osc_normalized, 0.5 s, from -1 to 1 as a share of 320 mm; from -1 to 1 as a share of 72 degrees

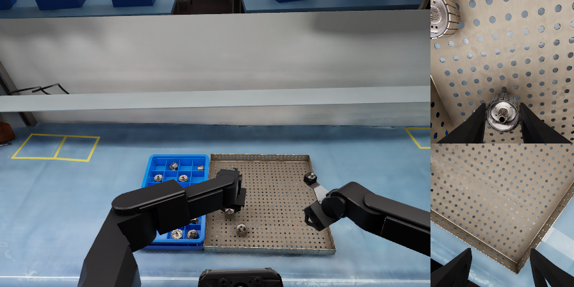R 414 -254 140, 29 16 -94, 50 -86 1, 60. L 511 -9 38, 5 -2 -100, -19 -98 1, 35. Camera -20 20 843, 73 2 -68, 0 -100 -3

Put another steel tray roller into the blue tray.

[0.000, 0.000, 0.000, 0.000, 0.000, 0.000, -0.21, 0.002, -0.002, 0.035, 0.004, -0.004, -0.007, 1.00]
